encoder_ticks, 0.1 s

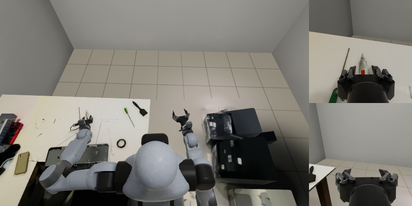R joints -75 78 29 116 12 -24 -6, 541 -205 123, 96 14 -23, 14 -99 0, 90. L joints 56 -24 1 -83 -78 3 -23, 577 565 13, 82 25 -51, 29 -96 0, 52. Camera -142 3 1266, 55 -1 -83, -4 -100 -1
1190,2931,2377,3369,2186,1771,1983,90,2682,1776,2054,1102,1156,2081,1789,52

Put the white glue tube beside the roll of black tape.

1190,2931,2377,3369,2186,1771,1983,90,2676,1767,2055,1111,1161,2084,1789,12
